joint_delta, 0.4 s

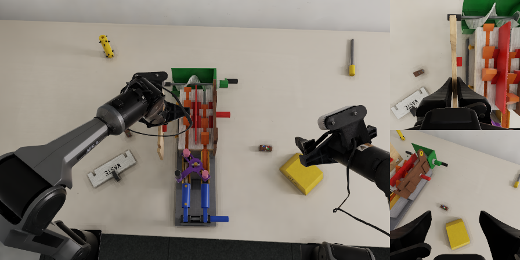R joints -6 53 -39 31 45 -47, 253 -239 217, 61 27 -75, 42 -91 1, 80. L joints -36 98 -68 9 53 -41, 319 125 124, 24 0 -97, 6 -100 1, 7. Camera -3 12 840, 38 3 -93, 5 -100 -1

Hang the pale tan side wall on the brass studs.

R499500502501500500501 L476523487521490472493
